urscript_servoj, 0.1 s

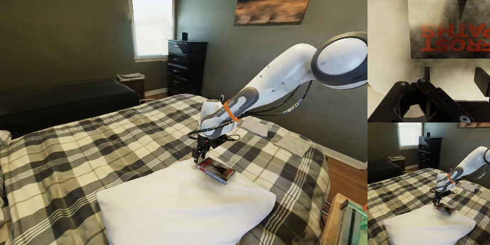R joints -15 52 15 -98 -7 147 -5, 641 16 117, -4 14 -99, -10 98 14, 63. Camera 263 485 710, 64 -57 -52, -64 -77 5
servoj([-0.2570, 0.9111, 0.2577, -1.7152, -0.1290, 2.5634, -0.0958])
rq_move(73)

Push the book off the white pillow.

servoj([-0.2604, 0.8533, 0.2440, -1.8439, -0.1400, 2.6568, -0.0839])
